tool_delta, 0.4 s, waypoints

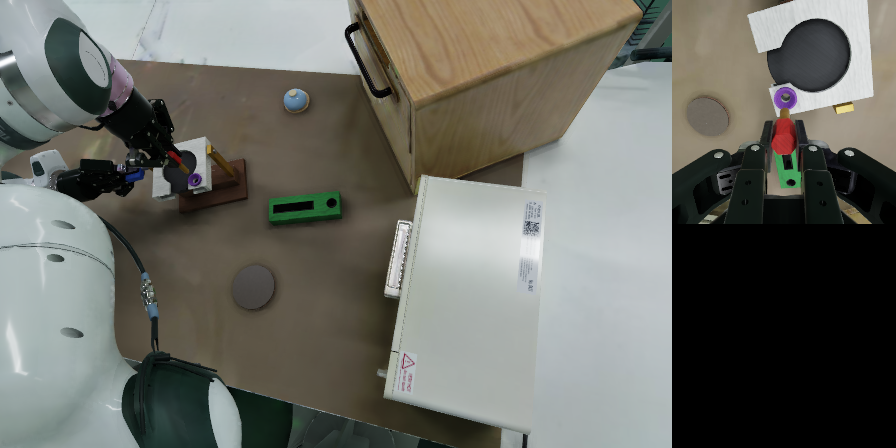R -409 563 353, 1 100 -6, 10 6 99, 20. L -567 665 393, 99 -1 16, -1 -100 3, 15. Camera 810, -17 93 34, 98 18 0

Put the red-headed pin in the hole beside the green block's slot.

R346505577496501490480 L500500500500500500485
